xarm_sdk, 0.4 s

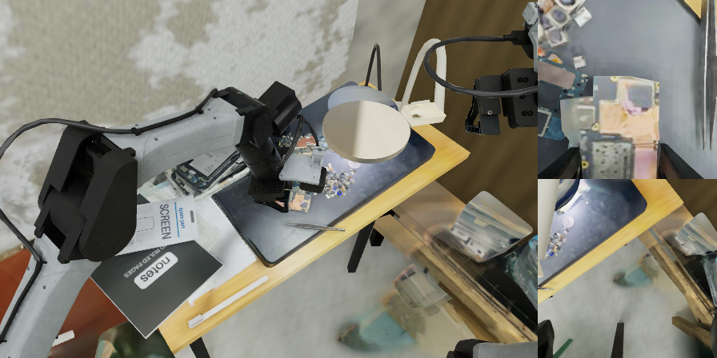R 273 -359 304, 48 -2 -88, -2 -100 1, 98. L 360 -82 35, 0 -35 -94, -97 21 -8, 47. Camera -92 -32 658, 62 -2 -78, -4 -100 0
right.set_servo_cartesian([273.2, -359.3, 304.1, 179.5, -28.6, -0.9])
right.set_gripper_position(850)
left.set_servo_cartesian([359.5, -81.6, 35.5, -175.2, -20.2, -103.9])
left.set_gripper_position(404)

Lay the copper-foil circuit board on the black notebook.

right.set_servo_cartesian([273.2, -359.2, 304.3, 179.5, -28.6, -0.9])
left.set_servo_cartesian([362.1, -75.5, 72.3, -175.3, -18.7, -103.4])
left.set_gripper_position(14)
